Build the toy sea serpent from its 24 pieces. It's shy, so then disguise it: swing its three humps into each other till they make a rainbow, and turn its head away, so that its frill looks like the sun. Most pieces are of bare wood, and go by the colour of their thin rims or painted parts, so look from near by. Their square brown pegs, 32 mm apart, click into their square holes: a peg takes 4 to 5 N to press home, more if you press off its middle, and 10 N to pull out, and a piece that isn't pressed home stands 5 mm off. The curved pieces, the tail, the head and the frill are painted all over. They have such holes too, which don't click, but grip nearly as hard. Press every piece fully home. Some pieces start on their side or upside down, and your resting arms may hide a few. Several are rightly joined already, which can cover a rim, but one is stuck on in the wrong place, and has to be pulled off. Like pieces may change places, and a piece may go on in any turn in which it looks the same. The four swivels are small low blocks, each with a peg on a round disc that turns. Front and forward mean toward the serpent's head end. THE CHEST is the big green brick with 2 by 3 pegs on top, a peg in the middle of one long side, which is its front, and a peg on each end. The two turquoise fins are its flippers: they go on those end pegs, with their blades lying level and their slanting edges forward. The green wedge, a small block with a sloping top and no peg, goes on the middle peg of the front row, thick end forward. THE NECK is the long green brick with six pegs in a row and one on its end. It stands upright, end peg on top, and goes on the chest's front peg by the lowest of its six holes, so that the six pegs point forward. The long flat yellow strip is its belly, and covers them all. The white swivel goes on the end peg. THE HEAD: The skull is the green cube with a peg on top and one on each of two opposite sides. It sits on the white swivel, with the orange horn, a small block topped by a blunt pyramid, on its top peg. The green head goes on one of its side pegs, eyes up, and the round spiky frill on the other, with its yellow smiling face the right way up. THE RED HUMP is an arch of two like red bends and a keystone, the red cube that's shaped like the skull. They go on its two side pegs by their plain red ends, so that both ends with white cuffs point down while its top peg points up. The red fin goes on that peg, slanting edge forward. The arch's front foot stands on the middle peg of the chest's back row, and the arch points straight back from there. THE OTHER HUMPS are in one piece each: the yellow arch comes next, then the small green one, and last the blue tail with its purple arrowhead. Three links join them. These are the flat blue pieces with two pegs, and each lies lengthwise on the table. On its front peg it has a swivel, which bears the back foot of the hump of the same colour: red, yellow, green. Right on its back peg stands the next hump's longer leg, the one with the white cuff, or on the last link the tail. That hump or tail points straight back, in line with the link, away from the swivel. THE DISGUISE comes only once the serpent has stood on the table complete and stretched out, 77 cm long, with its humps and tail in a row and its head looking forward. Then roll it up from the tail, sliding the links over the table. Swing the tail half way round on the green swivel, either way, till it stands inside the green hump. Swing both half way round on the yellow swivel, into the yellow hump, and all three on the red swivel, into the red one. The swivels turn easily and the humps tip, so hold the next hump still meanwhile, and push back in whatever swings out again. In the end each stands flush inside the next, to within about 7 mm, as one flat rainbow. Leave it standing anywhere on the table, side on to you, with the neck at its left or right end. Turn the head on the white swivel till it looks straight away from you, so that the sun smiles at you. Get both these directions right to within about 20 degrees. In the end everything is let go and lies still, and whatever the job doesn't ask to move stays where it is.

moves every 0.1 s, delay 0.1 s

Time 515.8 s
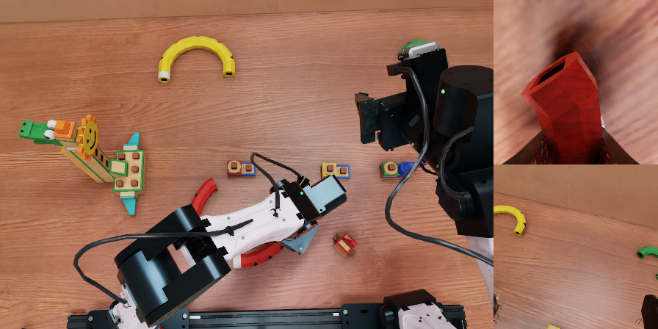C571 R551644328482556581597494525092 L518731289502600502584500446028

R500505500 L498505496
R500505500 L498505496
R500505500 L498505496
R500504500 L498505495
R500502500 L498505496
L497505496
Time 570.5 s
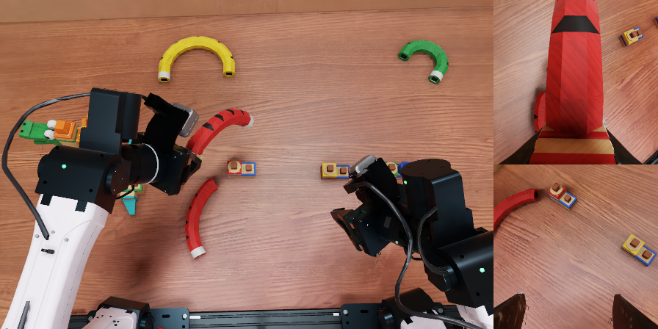C571 R538676292455578544580513559055 L474671310547581536583473452031

R501486513495517498500 L469476513510486506490
R501486514496517498500 L468477513510485506490
R497486516495520498500 L462475513511484508490
R494485517495522498500 L456474514512482509490
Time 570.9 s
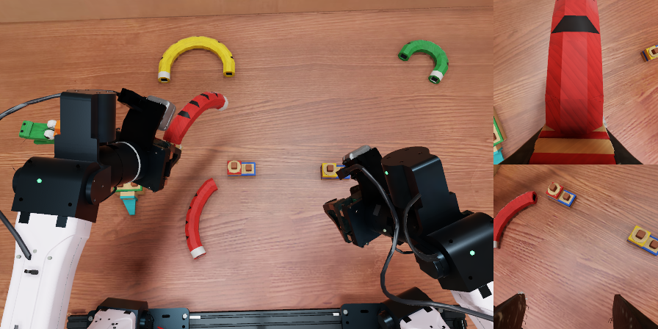C571 R535675293459582540585519549055 L465665313538579548589482459031

R495485517496521498500 L459475513511483508490
R493486519496523498500 L458475512512483509490
R489485520497524498500 L456474513513482509490
R489486520498523498500 L459474513512484509490
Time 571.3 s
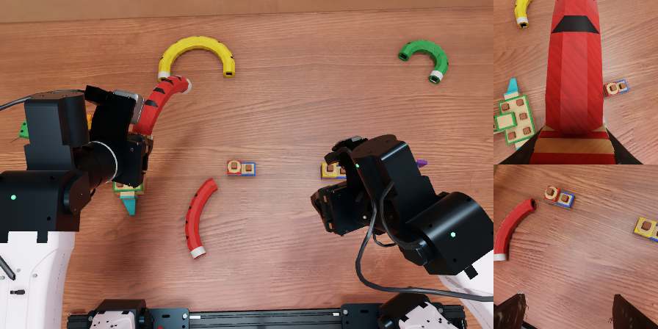C571 R530673295464585538591524533055 L454660315525577559596491472031

R484489521498525497500 L457473512512483510490
R478490522498526496500 L455472513513483510490
R478490523500524496500 L458473511512483510490
R476494522502523496500 L460473509512484509490
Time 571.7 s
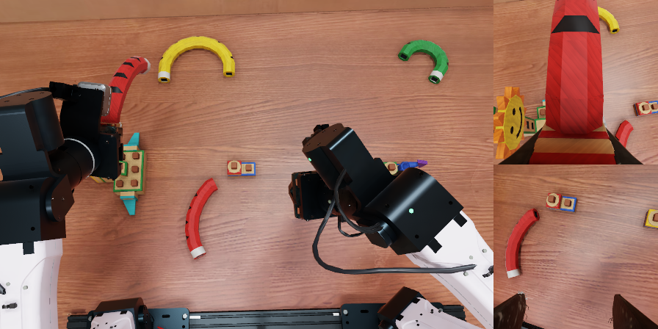C571 R519672298473590535596524512055 L441655318508571570599501488031

R473496521503522496500 L460473509512484509490
R467499521503521495500 L458472508512484509490
R478498519504518495500 L466478506509487508490
R477500518506517495500 L467478506508487508490
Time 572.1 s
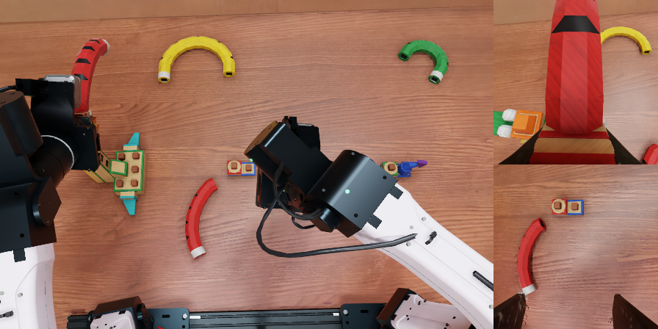C571 R508674301482592534598521497055 L432650320495565576600508501031

R474502516507516495500 L465476506509486508490
R466506516507515494500 L460474507511484508490
R476506515506513494500 L465477506509486507490
R476507514508512495500 L476487504504490505490
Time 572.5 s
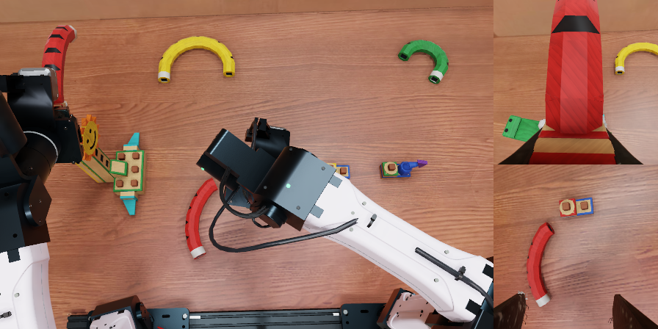C571 R499678301488593535598517488055 L425646322485559579599512510031

R474507512509511495500 L484496504501493503490
R467512510509510494500 L487500506500494502490
R475511511508509494500 L488501506500494502490
R477512510509509494500 L488501506500495502490
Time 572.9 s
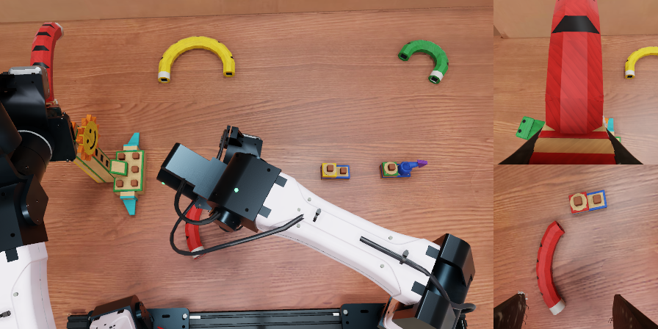C571 R489683301494593535597514481055 L423646322482558579598514513031

R475513509510509494500 L489500505500495501490
R469517507510508494500 L490500505500495501490
R477515507509507494500 L489499505501495501490
R479517507510506494500 L489499505501495501490
